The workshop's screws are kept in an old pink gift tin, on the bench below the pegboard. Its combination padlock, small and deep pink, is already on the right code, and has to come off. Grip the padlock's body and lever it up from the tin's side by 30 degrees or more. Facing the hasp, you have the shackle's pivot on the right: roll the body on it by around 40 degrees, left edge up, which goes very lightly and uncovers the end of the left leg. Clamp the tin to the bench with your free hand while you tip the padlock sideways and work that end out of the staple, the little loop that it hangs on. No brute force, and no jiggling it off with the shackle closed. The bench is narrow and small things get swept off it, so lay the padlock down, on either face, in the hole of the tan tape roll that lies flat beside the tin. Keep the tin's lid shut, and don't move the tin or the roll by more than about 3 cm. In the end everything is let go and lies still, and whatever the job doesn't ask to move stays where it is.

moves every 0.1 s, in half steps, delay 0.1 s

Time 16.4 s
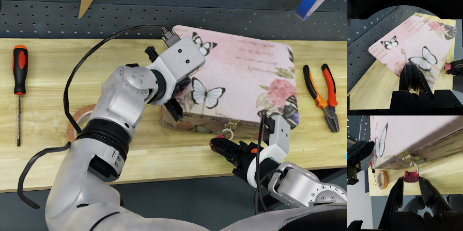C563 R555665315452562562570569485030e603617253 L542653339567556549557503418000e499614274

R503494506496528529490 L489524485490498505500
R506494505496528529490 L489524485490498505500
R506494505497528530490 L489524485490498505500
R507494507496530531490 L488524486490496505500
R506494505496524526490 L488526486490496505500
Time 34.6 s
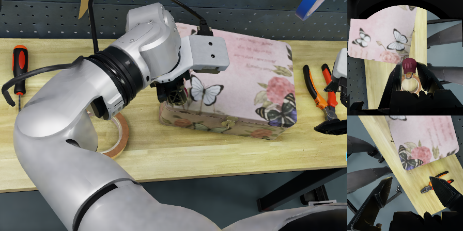C563 R594641324460590516538501592080e624574281 L531644324543590505516497401031e490596285

L444504487505478491490
L441516487505478491490
L441520487505478491490
L451530491505482491490
L460540494505486494490
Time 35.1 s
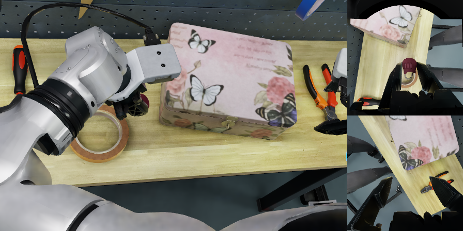C563 R594641324460590516538501592080e624574281 L518647320546587514532498405031e482598274

L462546495504486496490
L467536497503488497490
L473530497501490499490
L477528495501492499490
L480530493501494499490
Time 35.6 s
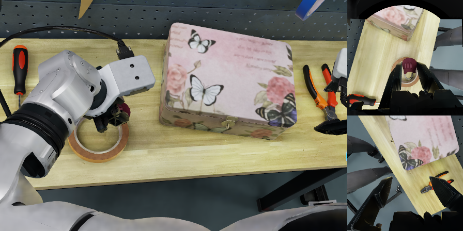C563 R594641324460590516538501592080e624574281 L512655320547586519539499408031e480600270

L484526494
L487522494500496500490
L490518493
L488518492
L488520492497496500490
